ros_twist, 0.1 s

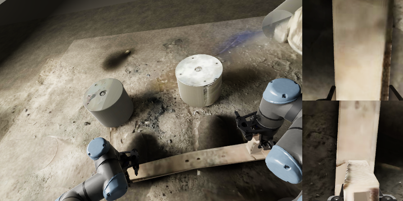R 266 -299 114, -1 0 -100, 100 -1 -1, 39. L 288 262 36, -1 -1 -100, -100 0 1, 71. Camera -2 0 848, 65 9 -76, -15 -96 -24

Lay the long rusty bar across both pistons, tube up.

right_twist: {linear: {x: 0.000, y: 0.000, z: 0.000}, angular: {x: 0.00, y: 0.00, z: 0.00}}
right_gripper: {position: 0.026}
left_twist: {linear: {x: 0.000, y: 0.000, z: 0.000}, angular: {x: 0.00, y: 0.00, z: 0.00}}
left_gripper: {position: 0.055}
